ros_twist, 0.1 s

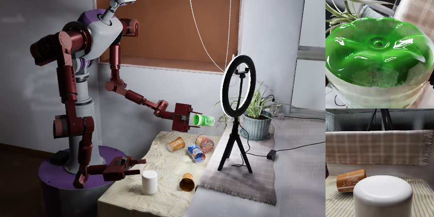R 399 -331 132, 97 10 21, 11 -99 0, 92. L 555 130 212, 94 -31 10, -2 -38 -92, 68. Camera 1000 -1676 957, -32 88 -34, 94 34 0

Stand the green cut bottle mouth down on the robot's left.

right_twist: {linear: {x: 0.000, y: 0.000, z: 0.000}, angular: {x: 0.00, y: 0.00, z: 0.00}}
right_gripper: {position: 0.092}
left_twist: {linear: {x: -0.059, y: 0.267, z: -0.065}, angular: {x: -1.18, y: 0.50, z: 0.70}}
left_gripper: {position: 0.067}
